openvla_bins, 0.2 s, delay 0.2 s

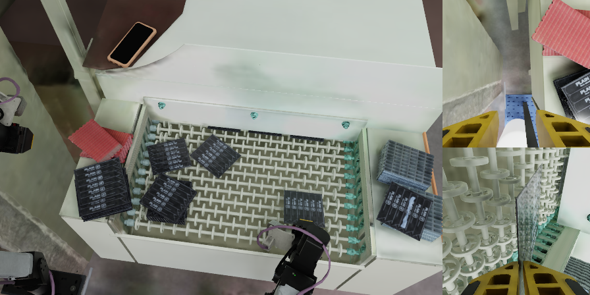R 228 214 1051, 24 -37 90, 7 -92 -40, 3. L -491 -18 939, 6 9 99, 99 13 -7, 29. Camera 1213, 0 -52 -86

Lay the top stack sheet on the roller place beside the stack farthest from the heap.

127 135 136 116 124 130 47 128 128 128 128 128 128 80
